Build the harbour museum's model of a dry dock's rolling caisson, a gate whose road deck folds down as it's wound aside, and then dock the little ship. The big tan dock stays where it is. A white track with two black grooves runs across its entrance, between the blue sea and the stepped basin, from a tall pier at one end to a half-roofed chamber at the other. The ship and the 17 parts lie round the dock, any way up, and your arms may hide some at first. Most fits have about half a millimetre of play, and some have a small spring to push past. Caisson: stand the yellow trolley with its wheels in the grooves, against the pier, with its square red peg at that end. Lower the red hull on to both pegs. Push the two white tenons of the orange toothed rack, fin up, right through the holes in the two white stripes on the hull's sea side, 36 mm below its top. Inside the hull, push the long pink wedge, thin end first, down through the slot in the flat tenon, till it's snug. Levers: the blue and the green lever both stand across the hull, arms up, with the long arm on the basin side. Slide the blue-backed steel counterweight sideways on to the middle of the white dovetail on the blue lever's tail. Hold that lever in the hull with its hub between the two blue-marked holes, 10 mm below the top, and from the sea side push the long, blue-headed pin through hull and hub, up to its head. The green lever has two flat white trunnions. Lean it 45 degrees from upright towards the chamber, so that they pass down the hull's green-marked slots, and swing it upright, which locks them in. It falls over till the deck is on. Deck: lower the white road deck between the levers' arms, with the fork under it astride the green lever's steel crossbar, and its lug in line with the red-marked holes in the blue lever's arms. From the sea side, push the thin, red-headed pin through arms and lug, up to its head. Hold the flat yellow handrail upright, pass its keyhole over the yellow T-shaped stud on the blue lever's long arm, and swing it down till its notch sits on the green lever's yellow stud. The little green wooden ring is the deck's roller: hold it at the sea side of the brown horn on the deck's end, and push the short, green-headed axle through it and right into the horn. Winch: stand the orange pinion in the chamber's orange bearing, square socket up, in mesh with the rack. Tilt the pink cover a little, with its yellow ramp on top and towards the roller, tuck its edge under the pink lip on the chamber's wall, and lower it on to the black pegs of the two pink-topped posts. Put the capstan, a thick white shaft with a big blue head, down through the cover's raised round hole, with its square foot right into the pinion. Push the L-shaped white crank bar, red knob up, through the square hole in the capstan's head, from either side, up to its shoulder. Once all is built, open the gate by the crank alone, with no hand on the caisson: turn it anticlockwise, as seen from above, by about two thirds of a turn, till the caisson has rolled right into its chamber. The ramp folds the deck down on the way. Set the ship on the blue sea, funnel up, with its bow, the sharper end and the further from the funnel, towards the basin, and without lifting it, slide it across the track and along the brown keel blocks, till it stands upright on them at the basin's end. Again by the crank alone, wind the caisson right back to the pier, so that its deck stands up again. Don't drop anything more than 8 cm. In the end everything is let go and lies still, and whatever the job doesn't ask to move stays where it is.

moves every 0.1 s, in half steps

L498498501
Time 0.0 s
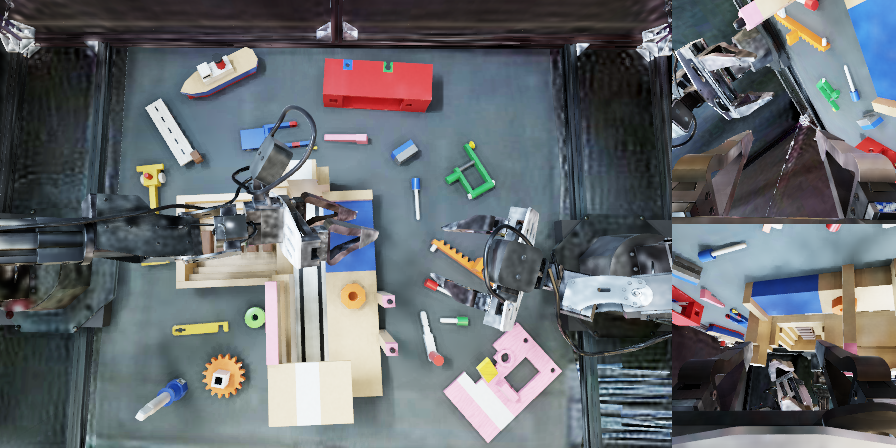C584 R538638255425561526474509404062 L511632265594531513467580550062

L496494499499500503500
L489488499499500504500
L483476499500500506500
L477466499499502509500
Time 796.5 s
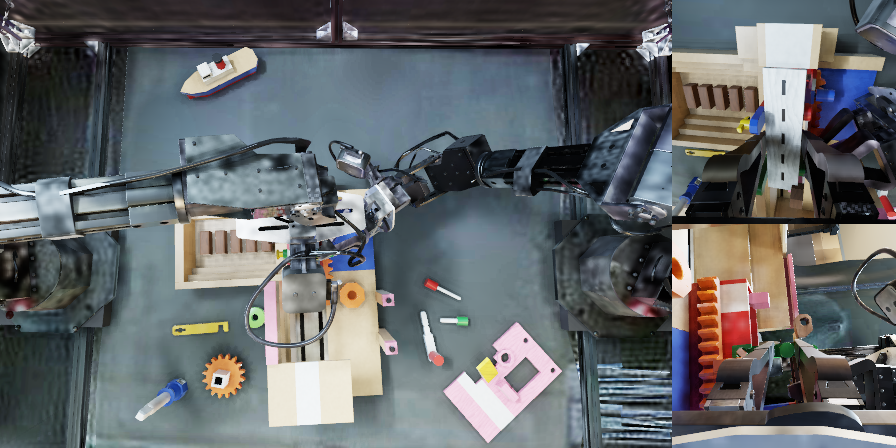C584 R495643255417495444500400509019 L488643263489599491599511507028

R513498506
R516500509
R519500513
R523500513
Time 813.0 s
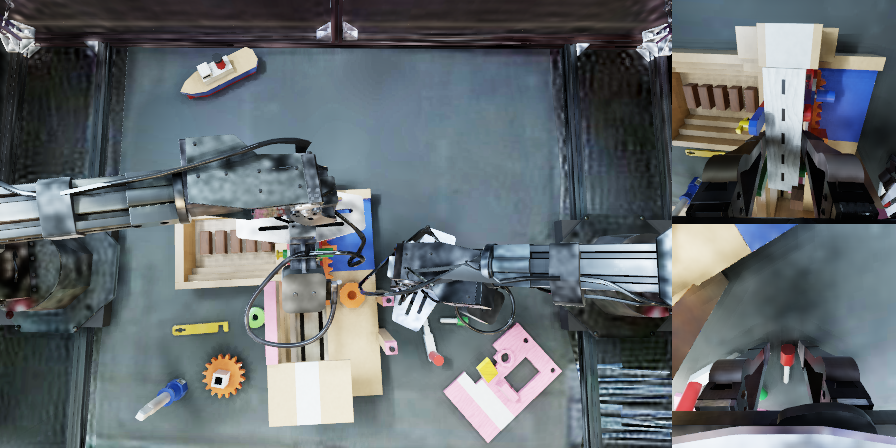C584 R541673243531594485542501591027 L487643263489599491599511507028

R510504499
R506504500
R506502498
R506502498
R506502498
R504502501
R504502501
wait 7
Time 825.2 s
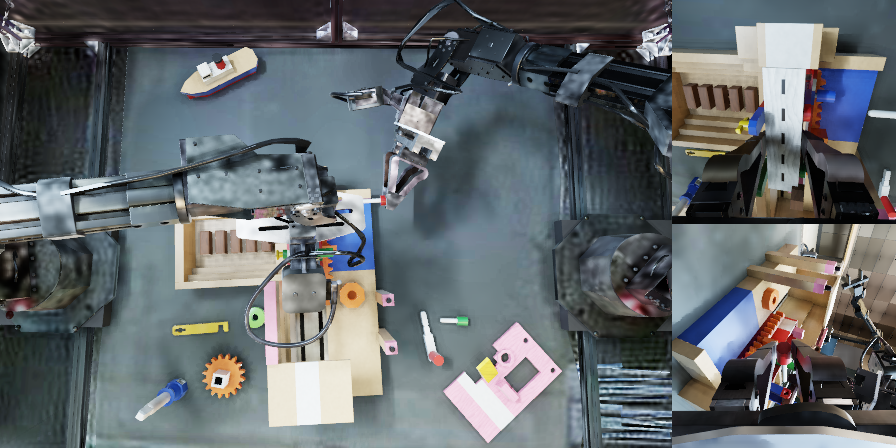C584 R519642274460538417500409458013 L487644263489599491599511507028

R485498492
R487496492
R485496494
R485498492
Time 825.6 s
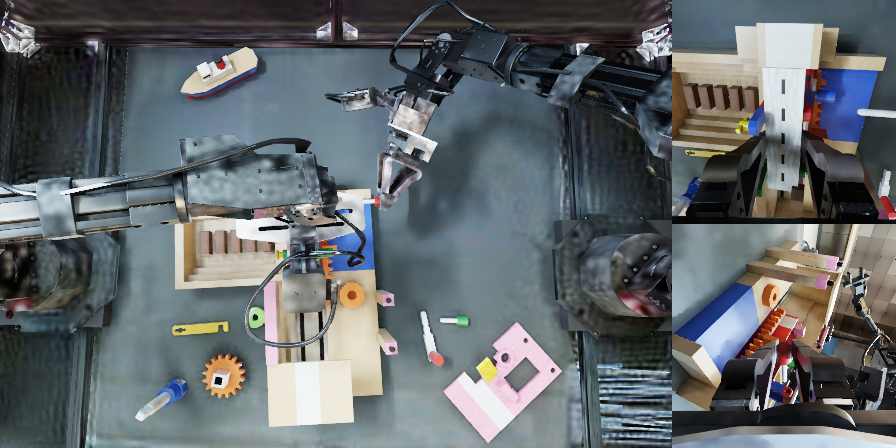C584 R517642274460538417500409458013 L487644263489599491599511507028

R487498492
R492496494
R494494496
R494494496
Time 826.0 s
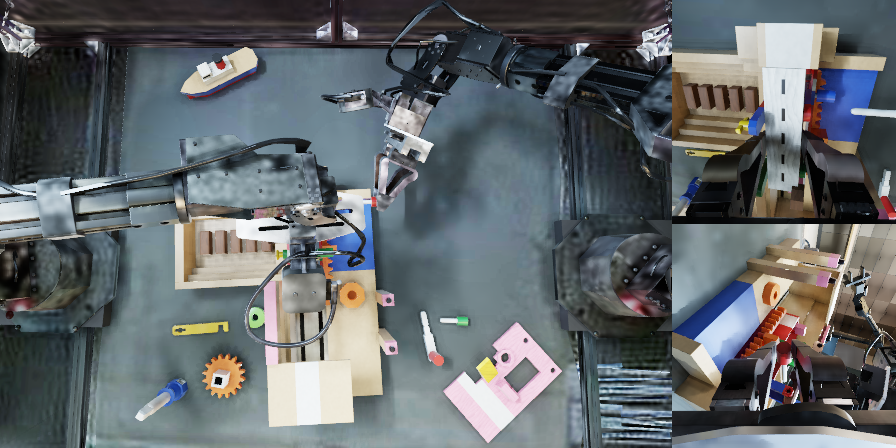C584 R516643273460538417500409458013 L487644263489599491599511507028

R496494495
R496494495
R496494493
R496494495
R496494495
R496494495
R496494495
R496494495
R498496494
R499494496
R497496499
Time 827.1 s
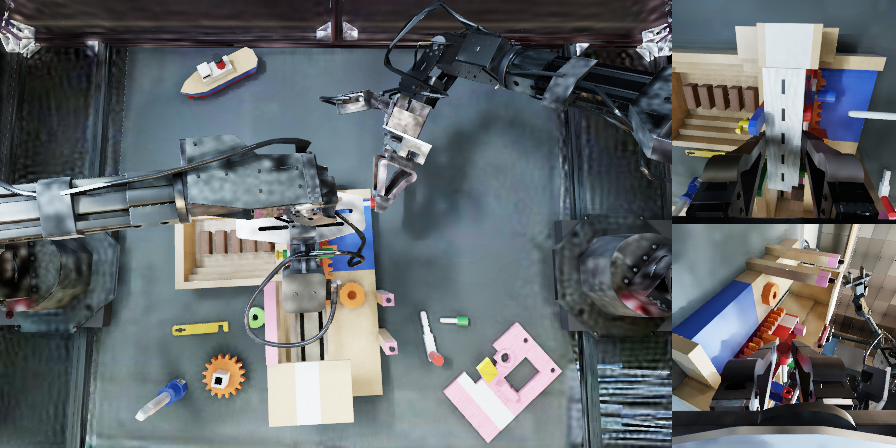C584 R516642273461539417500409458013 L487644263489599491599511507028

R499496498
R499496498
R499496498
R499496498
R499496498
hold
R499496498
R500496500
R500496500
R501496502
R501496502
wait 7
R494498500
R485500501
R480500498
R480504496
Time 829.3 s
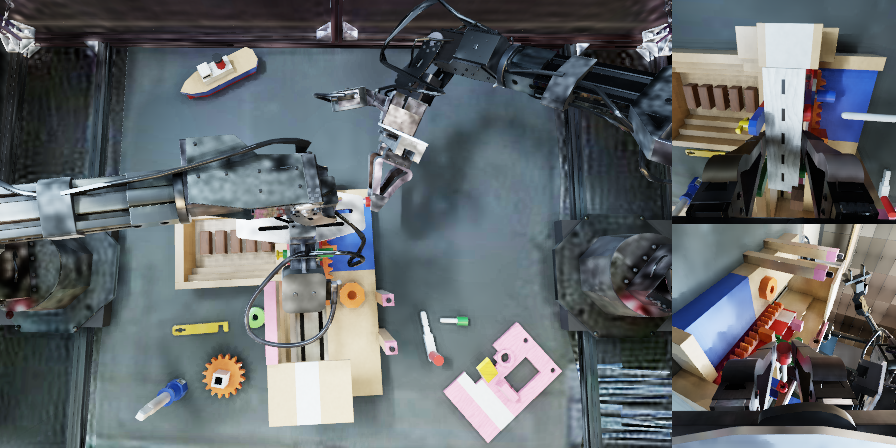C584 R514641273460539417501410457013 L487644263489599491599511507028

R484508497
R487512498
R485514499
R487516498
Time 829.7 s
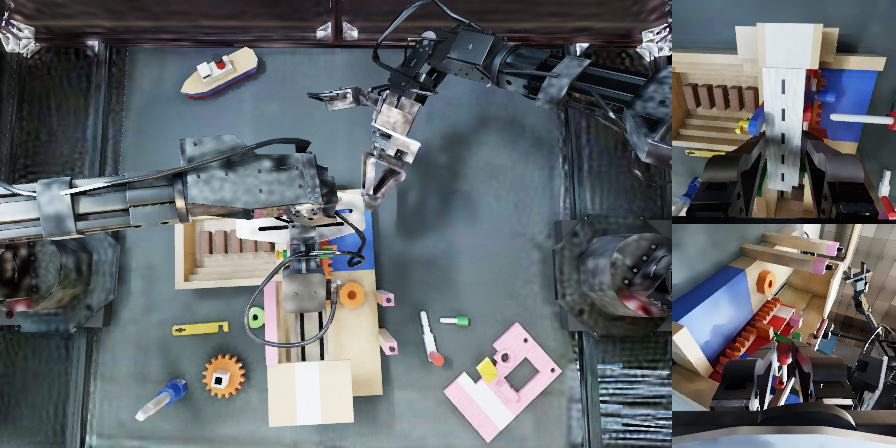C584 R512640273460539417502410457013 L487644263489599491599511507028

R486516496
R486514496
R487514498
R491514499
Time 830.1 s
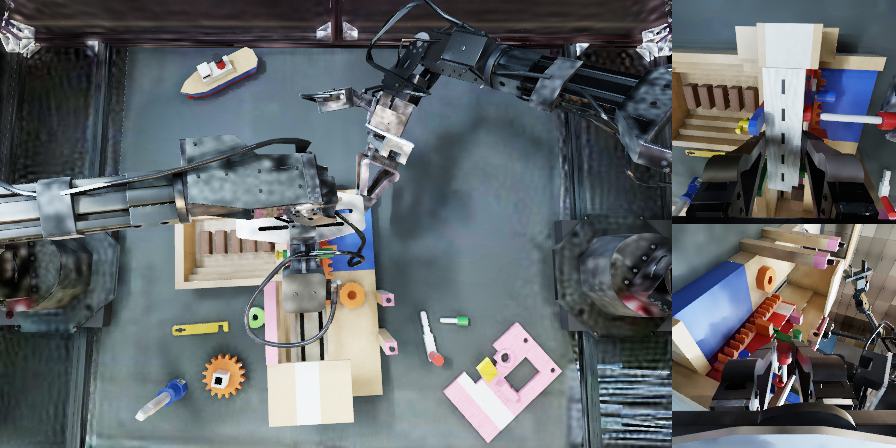C584 R509640273460539417502410457013 L487644263489599491599511507028

R493514498
R496516499
R497514499
R497514499
R497514499
R499514498
R497514499
R499514498
R499514498
R497514499
R499514498
R499514498
R499514498
R499514498
R499514498
R499514498
R499514498
R499518498
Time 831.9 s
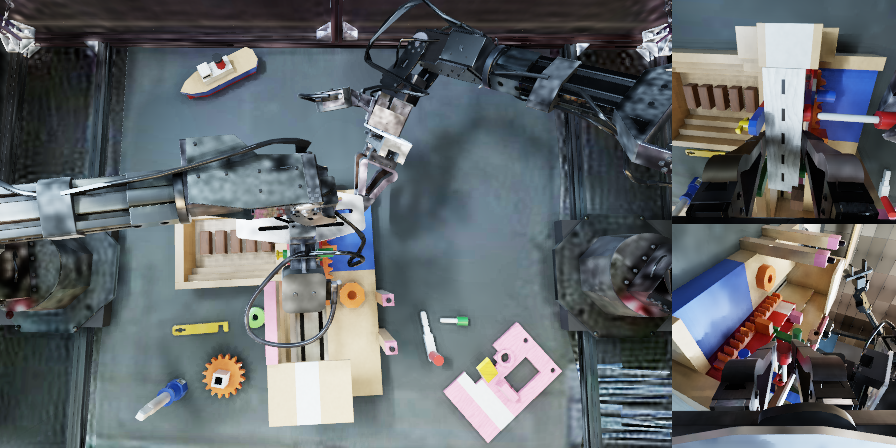C584 R509640273460539417502410457013 L487644263489599491599511507028

R499522498495500497490
R499518498
R501514496
R501510497
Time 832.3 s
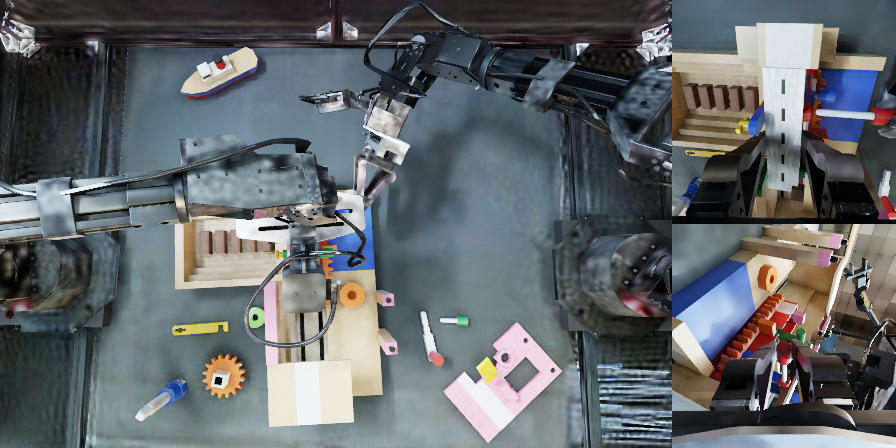C584 R509642273460538417501409458013 L487644263489599491599511507028

R501510497
R501510497
R501512497
R501510497
R501510497
R501508497
R501504497
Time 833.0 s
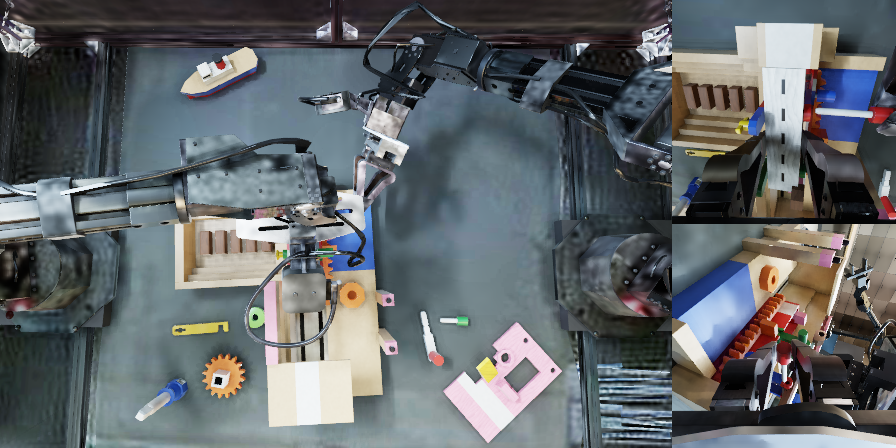C584 R509643272460538416501409458013 L487644263489599491599511507028

R501504497
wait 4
R500494500
R501490502503502501490
R500492500
R501494502
R501492502
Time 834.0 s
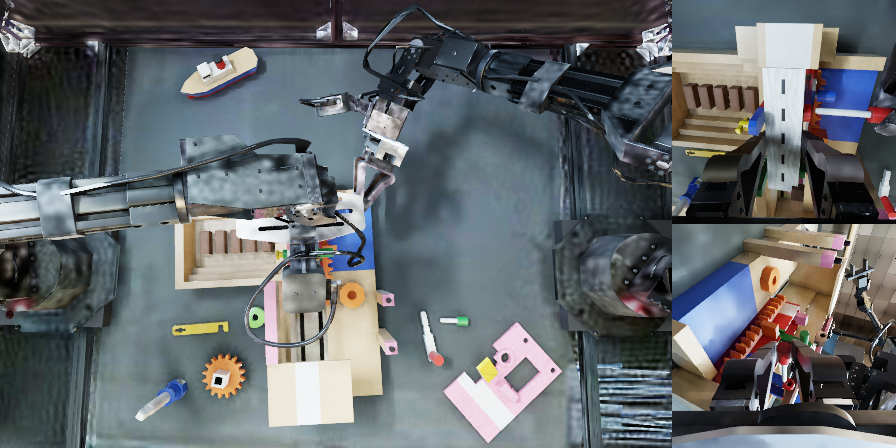C584 R509643272460538416501409458013 L487644263489599491599512507028

R501490502
R501490502
R501490502
R501490502
R501490502
R501492502
R501494502
R501494502
R501494502
